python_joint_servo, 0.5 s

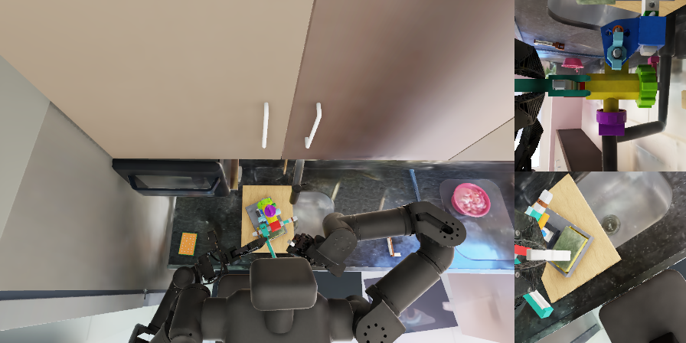R joints -114 -50 106 -149 31 -43 62, 231 -84 267, 24 18 -96, -83 54 -11, 13. L joints 35 34 -2 -126 108 43 -10, 249 15 215, 43 -90 -1, 4 1 100, 16. Camera 77 58 1347, 39 -1 -92, 0 -100 1
right.servo_j([-1.994, -0.876, 1.849, -2.598, 0.533, -0.756, 1.080])
right.gripper.move(0.013)
left.servo_j([0.617, 0.594, -0.032, -2.192, 1.891, 0.758, -0.176])
left.gripper.move(0.016)

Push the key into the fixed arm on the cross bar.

right.servo_j([-1.822, -0.834, 1.729, -2.624, 0.585, -0.266, 1.231])
right.gripper.move(0.000)
left.gripper.move(0.000)
